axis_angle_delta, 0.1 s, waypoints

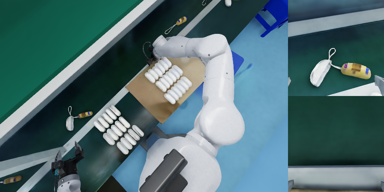R 441 -435 14, 21 -1 -98, -3 -100 0, 82. L 363 294 227, 81 -22 -54, -27 -96 -1, 83. Camera 164 -44 927, 15 -16 -98, -73 -69 0

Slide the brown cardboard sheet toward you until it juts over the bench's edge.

right position: -0.6 -0.1 -0.4; rotation: -0.17 0.98 0.10 1.0; gripper: 8.2
